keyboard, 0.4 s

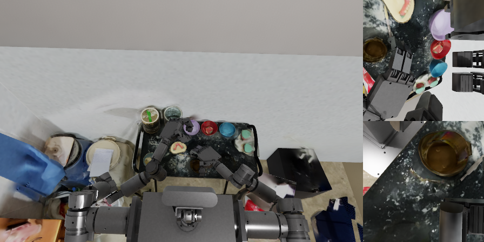R 135 1275 444, -13 97 -23, 6 -22 -97, 122, tips -60 -29 152, -100 -166 147, -77 -188 143, -6 -90 64. L 57 1074 551, 76 62 -19, 7 21 98, 29, tips -58 89 122, -59 121 118, -36 147 125, -11 105 32. Camera 1335, 1 86 51, 100 -1 0

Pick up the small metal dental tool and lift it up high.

R> f3 z2 L> z2
